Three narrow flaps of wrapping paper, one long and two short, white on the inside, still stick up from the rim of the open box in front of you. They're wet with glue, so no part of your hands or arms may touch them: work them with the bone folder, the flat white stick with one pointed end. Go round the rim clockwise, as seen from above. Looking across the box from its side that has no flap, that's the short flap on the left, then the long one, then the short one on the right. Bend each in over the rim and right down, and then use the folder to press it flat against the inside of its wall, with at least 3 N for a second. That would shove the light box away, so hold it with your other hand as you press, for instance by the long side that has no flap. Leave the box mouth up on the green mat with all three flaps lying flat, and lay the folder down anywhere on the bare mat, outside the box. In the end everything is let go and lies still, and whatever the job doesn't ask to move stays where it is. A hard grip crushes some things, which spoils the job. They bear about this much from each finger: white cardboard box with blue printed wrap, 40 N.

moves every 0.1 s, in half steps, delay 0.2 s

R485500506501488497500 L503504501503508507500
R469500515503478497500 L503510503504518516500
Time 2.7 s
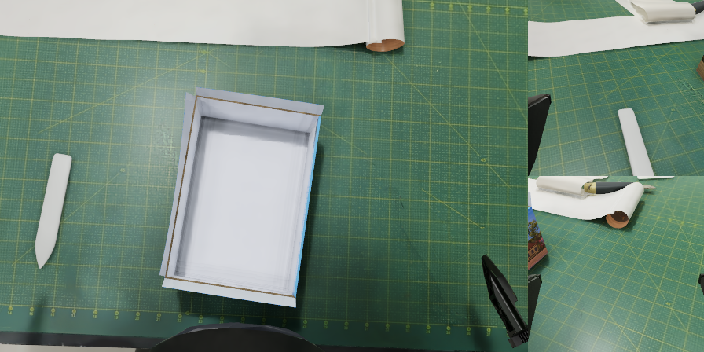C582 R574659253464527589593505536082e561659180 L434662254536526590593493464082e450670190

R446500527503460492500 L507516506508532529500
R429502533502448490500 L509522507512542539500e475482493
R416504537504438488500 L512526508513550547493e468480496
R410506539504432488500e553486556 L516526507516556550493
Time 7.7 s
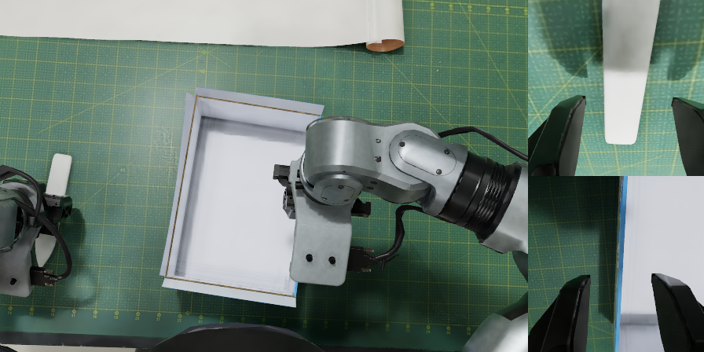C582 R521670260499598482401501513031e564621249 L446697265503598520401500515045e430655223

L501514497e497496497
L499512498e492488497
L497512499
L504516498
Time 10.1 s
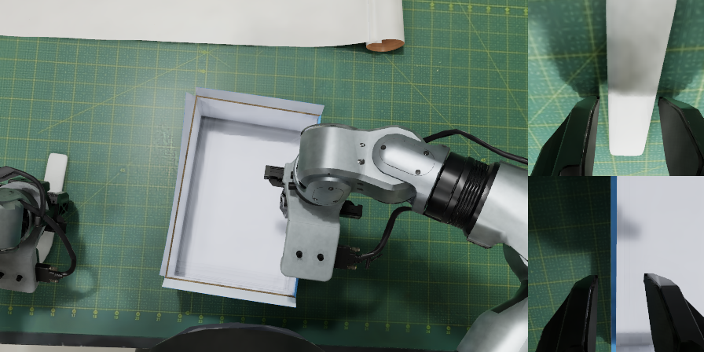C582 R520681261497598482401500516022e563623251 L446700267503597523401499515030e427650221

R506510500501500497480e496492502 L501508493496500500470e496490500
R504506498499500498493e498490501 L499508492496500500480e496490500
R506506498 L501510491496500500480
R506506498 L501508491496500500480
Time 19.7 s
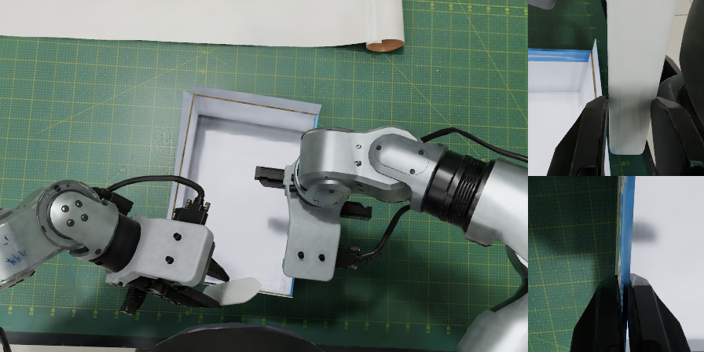C582 R520683261496598482401499514002e562621251 L499662240575555462470477407021e427629233

R507516497 L503504529502494499490
R507514497 L501506530503492501490
R507514497 L502506525501494502490
R507516497 L501512519500494500490
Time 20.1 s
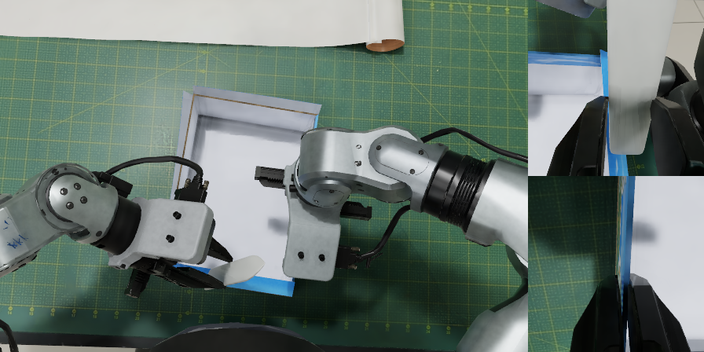C582 R520683261496598482401499514002e562621251 L500661245577554465473478406021e427630234

R507516497 L500518515502492499490
R507516497 L499524507
R507516497 L499526503
R507516497 L499526498
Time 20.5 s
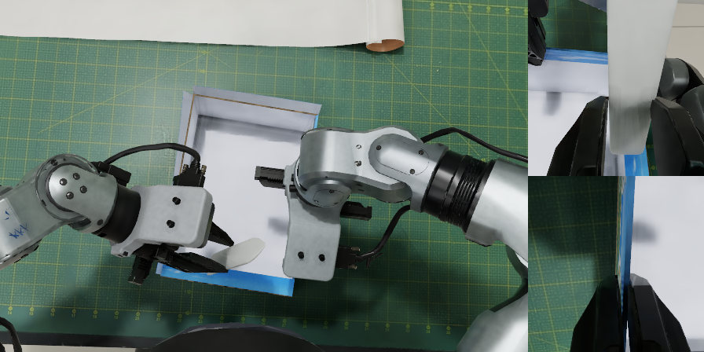C582 R520683261496598482401499514002e562621251 L501663248579554470478479405021e428631235

R507516497 L499520498
R507514497 L498518496e501518502
R507516497 L500518496e500518500
R507516497 L500518496
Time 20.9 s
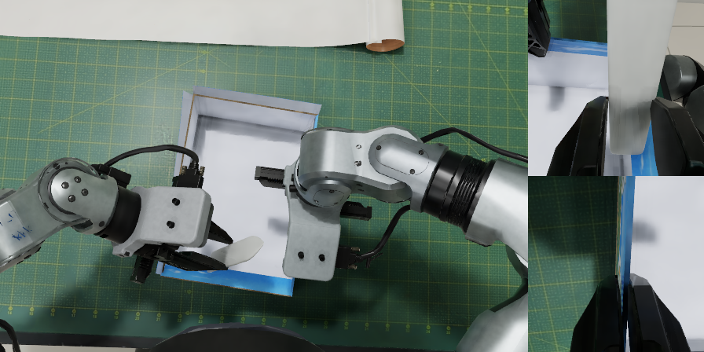C582 R520683261496598482401499514002e562621251 L500666248579554471479480404021e428632234

R507516497 L499512498
R507516497 L500508494
R507516497 L497506488
R507516497 L498506486
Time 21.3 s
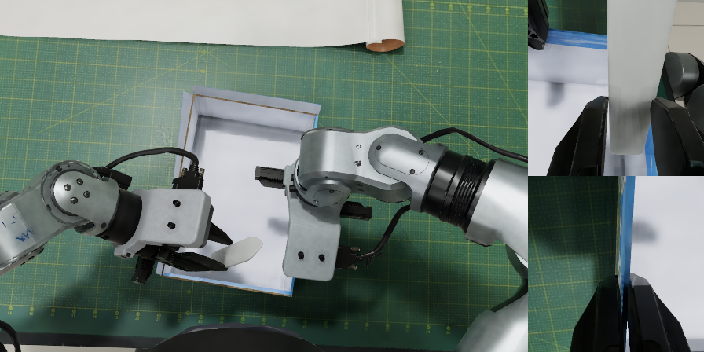C582 R520683261496598482401499514002e562621251 L500668248579554471479479404021e428634234

R507516497 L498506484
R507516497 L499506483
R507514497 L498506484
R507516497 L498504484
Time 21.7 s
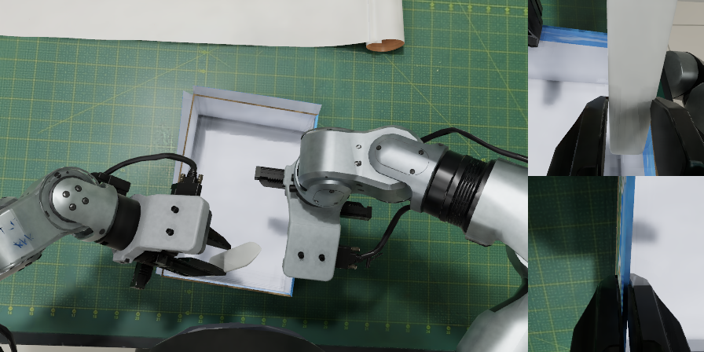C582 R520683261496598482401499514002e562621251 L500668247579554471479480404021e427634233

R507516497 L497504482
R507516497 L498506479
R507516497 L497506477496506502490
R507514497 L498508475494506502490
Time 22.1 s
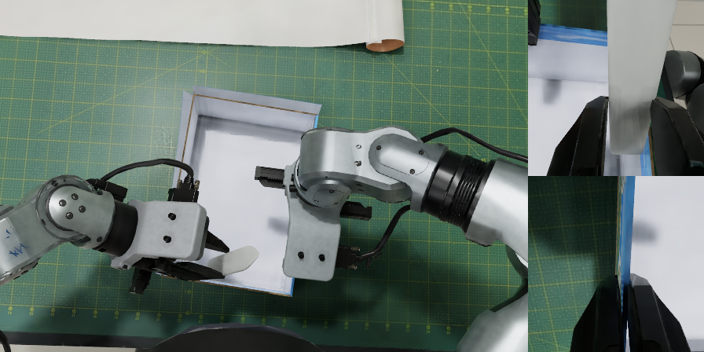C582 R520683261496598482401499514002e562621251 L500668246580554474481482404021e426633232

R507516497 L499508477492506501490
R507516497 L497508477492506501490
R507514497 L497508477492506501490
R508514499 L497508477492506501490
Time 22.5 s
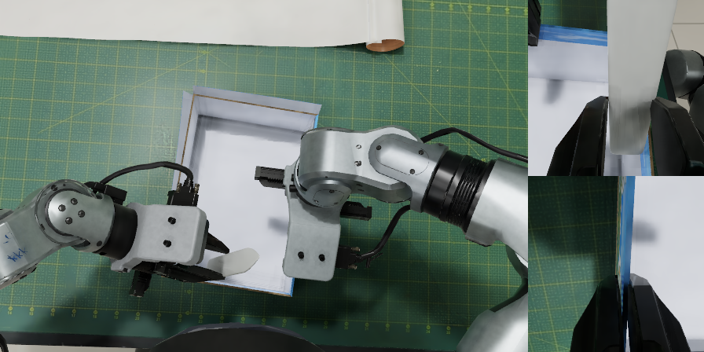C582 R520683261496598482401499514002e562621251 L500668246580555475481483403021e426632231

R507516497 L497508477492506501490
R507516497 L497508477490506502490
R507516497 L498506479490506502490
R507514497 L498506479490506502490
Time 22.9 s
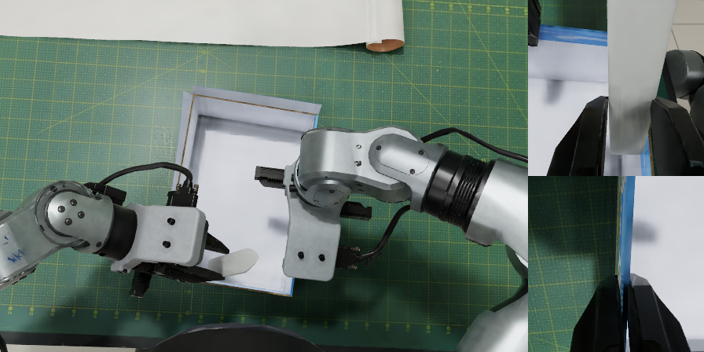C582 R520683261496598482401499514002e562621251 L500668246580555475481484403021e426632231

R507514497 L498506479492506501490
R507516497 L498506479492506501490
R507516497 L498506479492506501490
R507514497 L498506479490506502490
R507516497 L498506479490506502490
R507516497 L498506479490506502490
R507516497 L498506479492506501490
R507514497 L498506479492506501490
R507516497 L498506479492506501490
R507516497 L498506479492506501490
R507516497 L498506479492506501490
R507516497 L498506479490506502490
R507514497 L498506479490506502490
R508514499 L498506479490506502490
R507516497 L501502491492506501490
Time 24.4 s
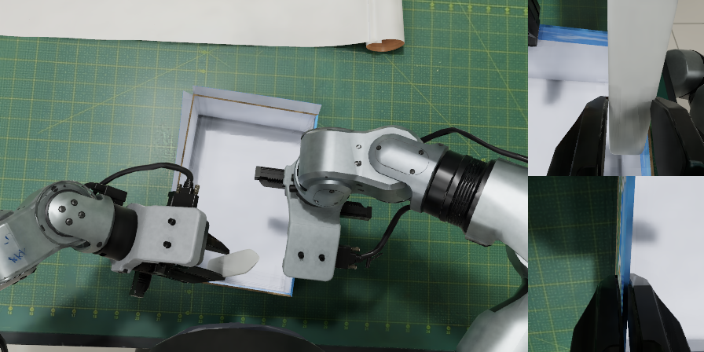C582 R520683261496598482401499514002e562621251 L500669246580555475481484403021e426633231

R507516497 L503498503492506501490
R507516497 L503496514492504501490
R507516497 L503496518494500500490
R507516497 L502482521
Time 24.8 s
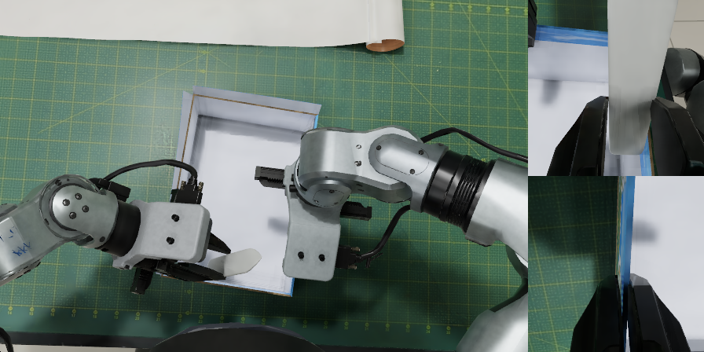C582 R520683261496598482401499514002e562621251 L500668246578555471478481404021e427633233

R507514497 L502466521
R507514497 L494438528499484498490
R507516497 L487420538497470499490
R507516497 L486442540497470499490
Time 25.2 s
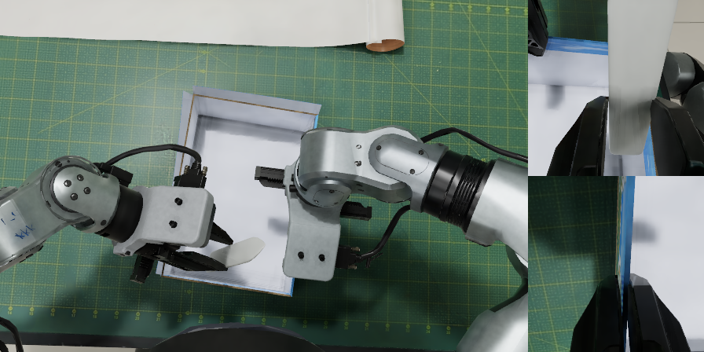C582 R520683261496598482401499514002e562621251 L500664249578555471479479405021e428632235

R507516497 L489472537497476499490
R507516497 L487494536499480498490
R507514497 L486496538500480500490
R508514499 L486496540502482499490
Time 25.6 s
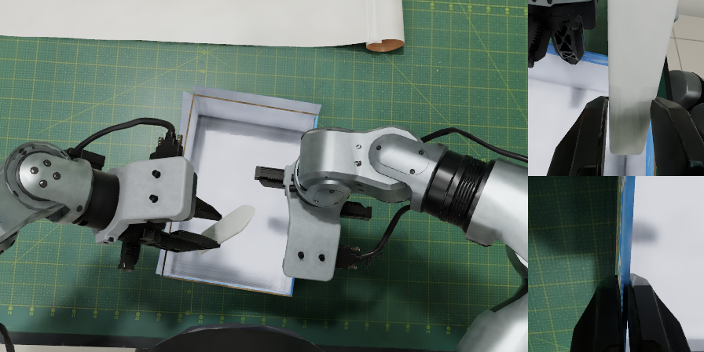C582 R520683261496598482401499514002e562621251 L498656254582555481493477403021e427627233

R507516497 L487498536502484499490
R507516497 L485498537502484499490
R507516497 L484498539502482499490
R507516497 L484498541503480501490
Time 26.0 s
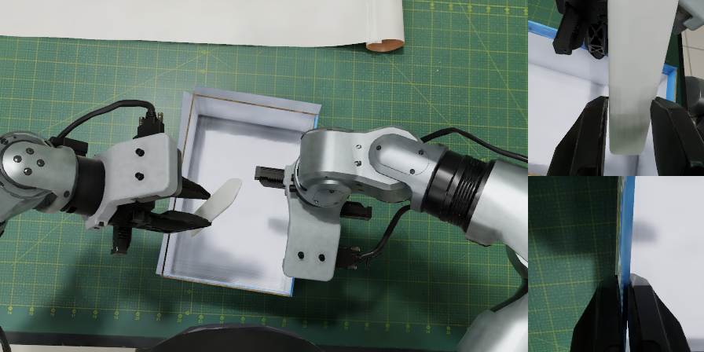C582 R520683261496598482401499514002e562621251 L495655260583555488502477403021e427627232

R507516497 L484500541503480501490
R507514497 L484500539500482500490
R507516497 L485498537502484499490
R507516497 L485500537500482500490
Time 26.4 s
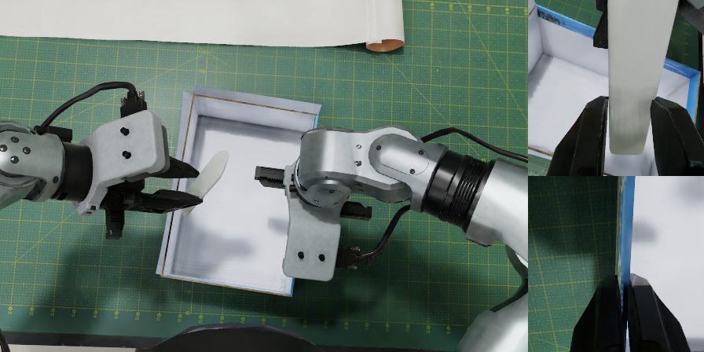C582 R520683261496598482401499514002e562621251 L493656265583555497511477403021e427627232

R507516497 L483500537501482502490
R507516497 L483500537500482500490
R507514497 L484498539502482499490e502512506
R507516497 L484498539502482499490e502514506
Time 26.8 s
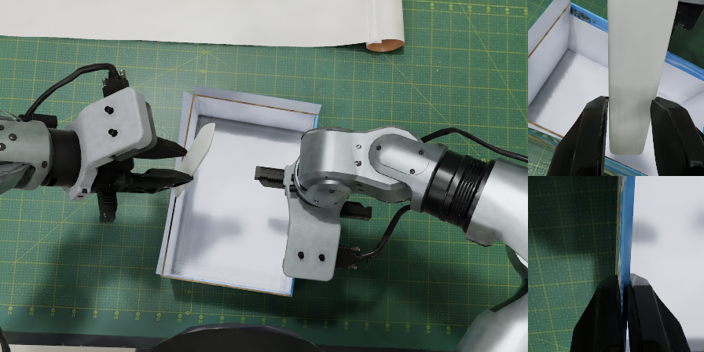C582 R520683261496598482401499514002e562621251 L490656271583556504520476405021e427627232

R507516497 L484494539504482500490
R507516497 L482494540505482502490
R507514497 L484496539503482503490
R507514497 L482496540503482501490
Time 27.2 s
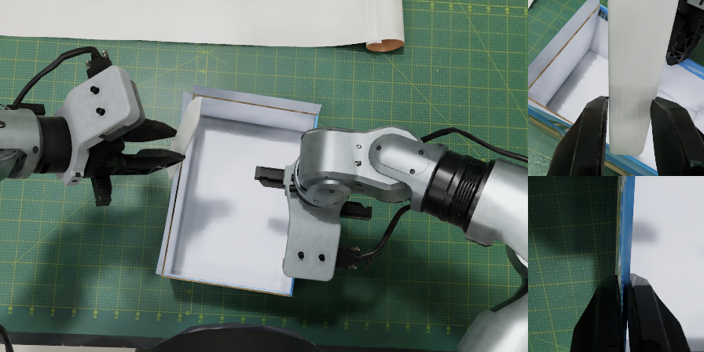C582 R520683261496598482401499514002e562621251 L488656276583555511529475408021e427629233

R507516497 L482496540503482501490
R507516497 L482498540503482501490
R507514497 L483498537503482501490
R507516497 L487512525505484502490
